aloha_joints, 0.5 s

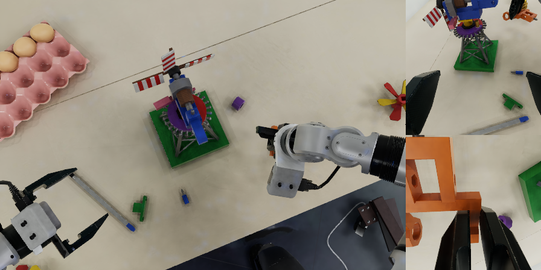R joints -78 -72 79 -14 -19 -6 55, 289 -140 61, 26 9 -96, 44 87 20, 8. L joints -41 89 -44 13 -69 -25 -63, 287 191 183, 34 -88 -33, -94 -27 -22, 81. Camera 141 53 829, 26 -9 -96, -33 -94 0
[-0.716, 1.547, -0.774, 0.230, -1.209, -0.436, -1.097, 0.99, -1.366, -1.264, 1.375, -0.248, -0.334, -0.105, 0.966, 0.10]

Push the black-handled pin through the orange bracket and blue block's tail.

[-0.903, 1.434, -0.784, 0.508, -0.864, -0.558, -1.338, 0.30, -1.217, -1.389, 1.272, -0.388, -0.123, 0.101, 0.703, 0.00]
